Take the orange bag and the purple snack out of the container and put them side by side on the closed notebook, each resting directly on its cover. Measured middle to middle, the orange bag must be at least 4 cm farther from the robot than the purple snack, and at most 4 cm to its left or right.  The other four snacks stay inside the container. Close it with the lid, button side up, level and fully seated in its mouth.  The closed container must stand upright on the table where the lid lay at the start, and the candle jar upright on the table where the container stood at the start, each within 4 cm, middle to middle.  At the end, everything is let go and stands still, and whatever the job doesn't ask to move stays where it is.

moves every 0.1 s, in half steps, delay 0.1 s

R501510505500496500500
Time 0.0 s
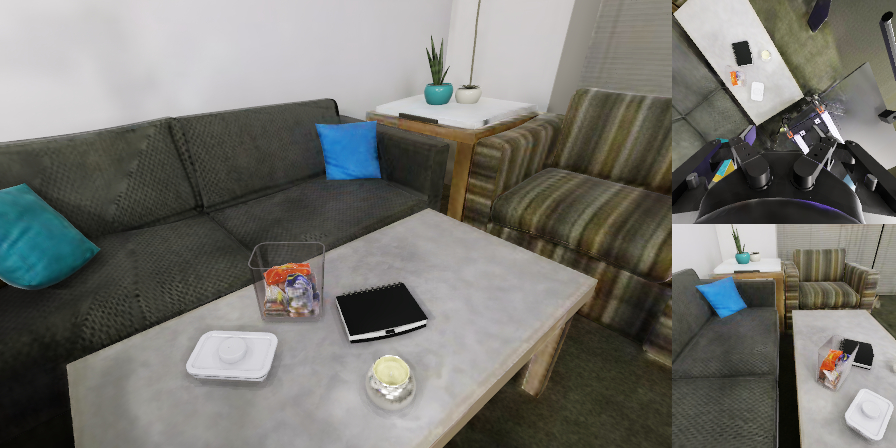C529 R442453304500600501509501400085

R504520512498494499500
R508548530497484498500
R509570543494478499500
R514604562492468498492
R519620574490462497492
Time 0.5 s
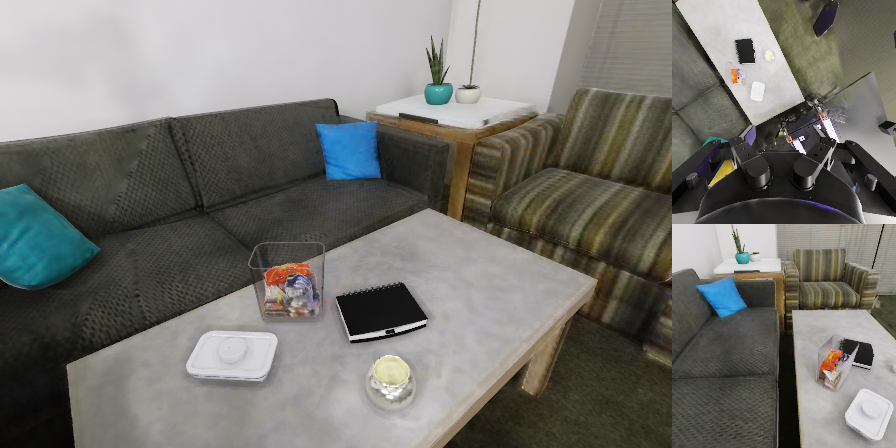C529 R444461310502600499519499402084

R521636582490456497489
R520640584489456498500
R520642584489456498492
R520644584488456497500
R520642584489454496492
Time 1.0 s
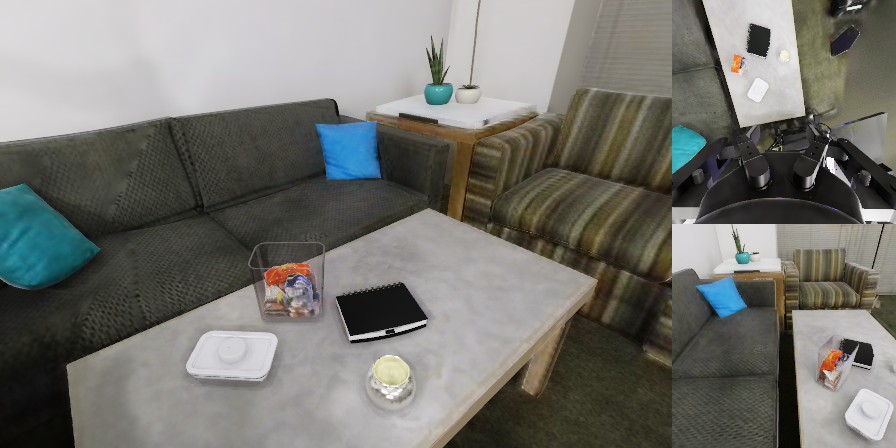C529 R449490329507600494550491414070

R520644584489454496500
R520642584490456497493
R521642582489456498500
R521640585489460498500
R521640585490462497500
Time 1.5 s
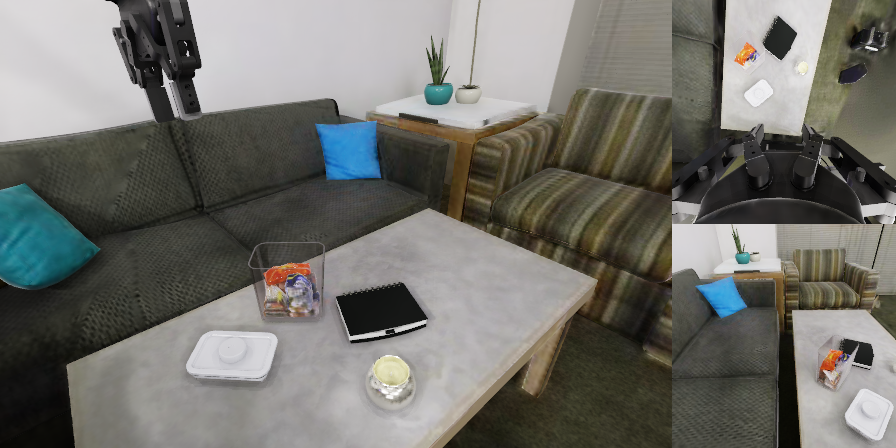C529 R455521349513599490575483437061

R521640585490464497500
R521640585490462497500
R521642585490462497500
R521640585490462497500
R521640582490464497500
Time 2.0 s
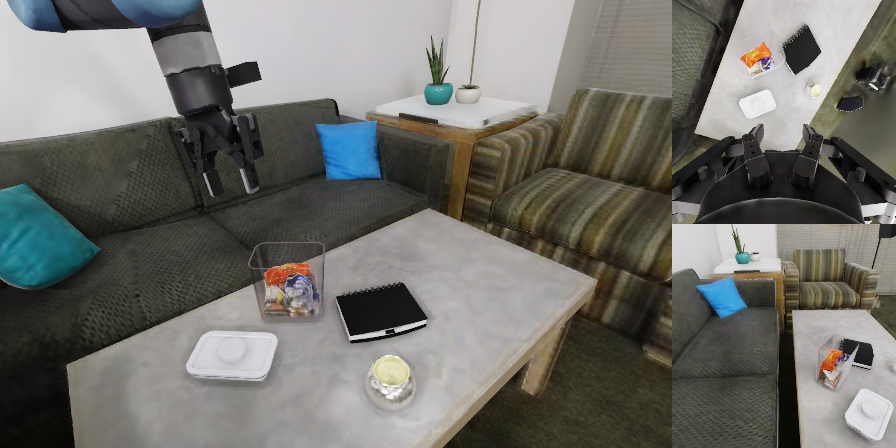C529 R460552369520597488590477462061

R521638582490464497500
R518628576492468498500
R516616568492470498500
R513592552494476499500
R510578541494480499500
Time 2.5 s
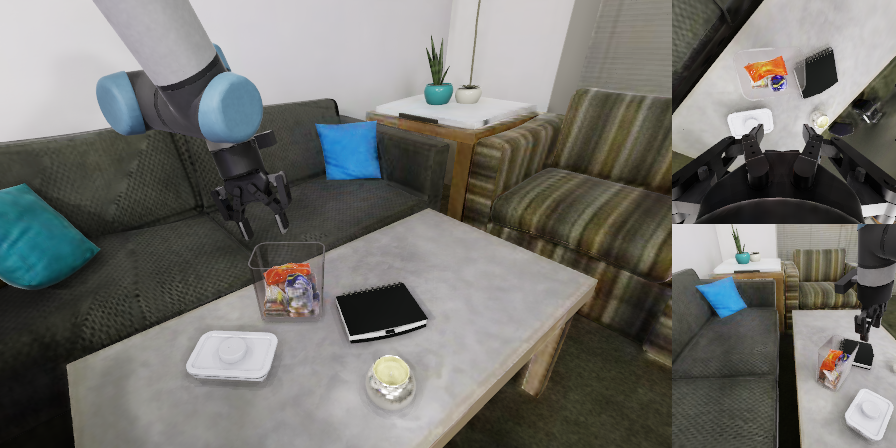C529 R465580387525596488596473487061

R503552525496488500500
R500536516498492499500
R498518503
R498512499
R495506497
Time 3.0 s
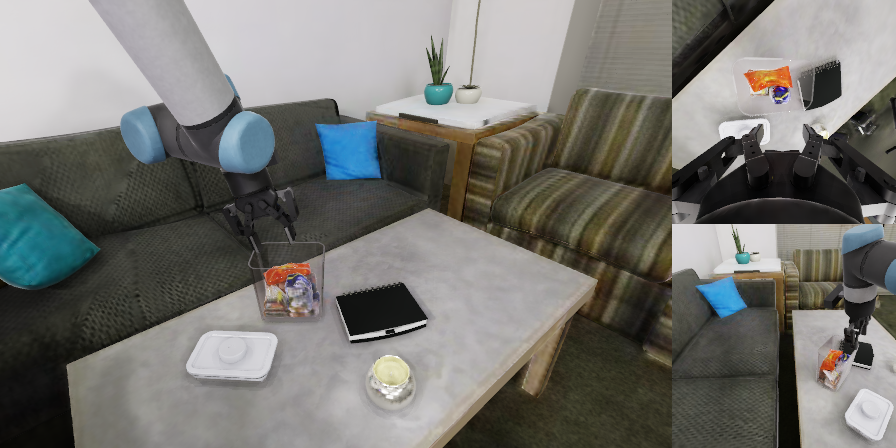C529 R467588392527596489596472495061

R496506495
R496506495
R496506495
R496506495
R496506495
R498504496
R498504496
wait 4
R501508505
R503514514
R510534534
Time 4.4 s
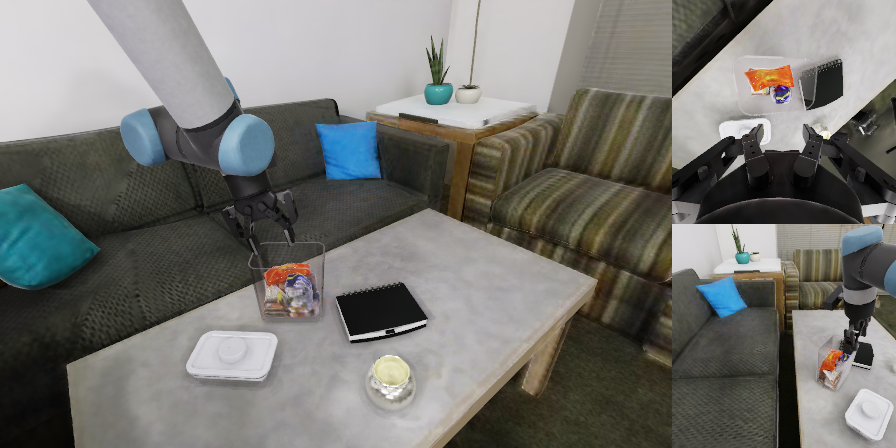C529 R466590392527596489596473496061

R514548550
R518564552
R518564541
R518568520
R519568507
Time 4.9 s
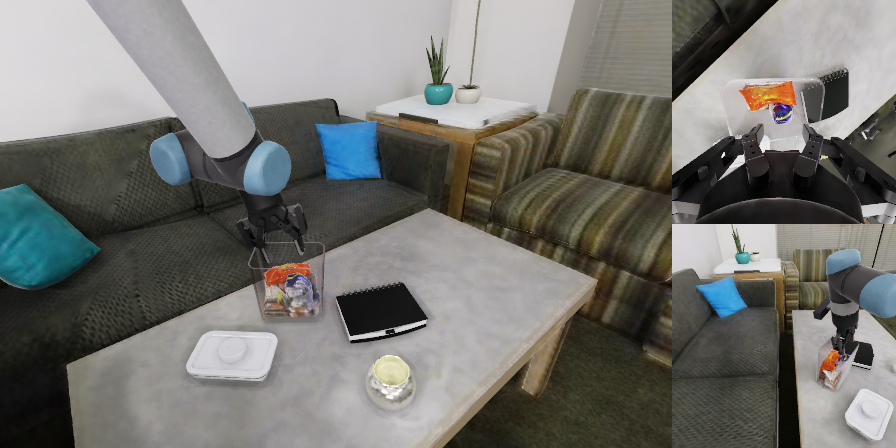C529 R470602401527596489596473496061

R518560497
R516550496
R515540498
R515536498
R513528498
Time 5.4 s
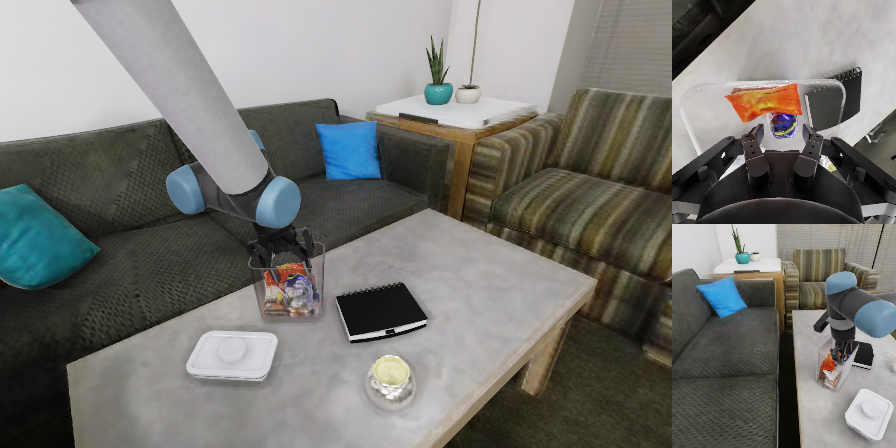C529 R473614401527596488596473496061

R511522497
R507512500
R507504500
R506498501
R505498503
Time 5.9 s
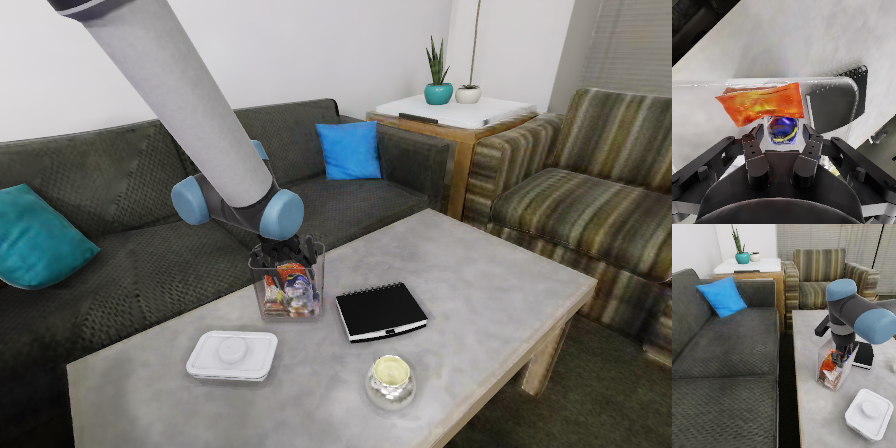C529 R474618400527596488596473496061

R503498502
R503498502
hold
R503498502
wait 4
R502500501500498500464
R502498501500498500464
R502500501500498500467
